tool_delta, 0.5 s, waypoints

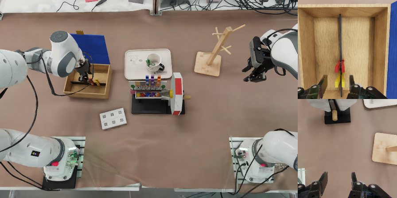R 437 741 370, -22 97 -5, 8 7 99, 45. L -357 922 455, 0 100 -2, 7 2 100, 41. Camera 1046, -1 95 32, 100 1 0

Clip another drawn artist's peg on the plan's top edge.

R500500500500500500499 L509498507498500501501
